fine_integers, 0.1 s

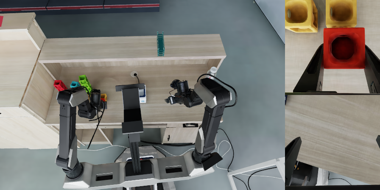R 326 -256 140, 54 18 -82, 22 -97 -6, 106. L 387 218 54, 65 -6 -76, -10 -100 0, 44. Camera -190 -30 1108, 50 -3 -87, -10 -99 -2
32583,-25589,13990,-28675,-2925,-8837,10600,38720,21784,5429,29104,-1379,10778,4405

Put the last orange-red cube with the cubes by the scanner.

32583,-25589,13990,-28675,-2925,-8837,10600,38808,21802,4200,29172,-1347,10707,3024
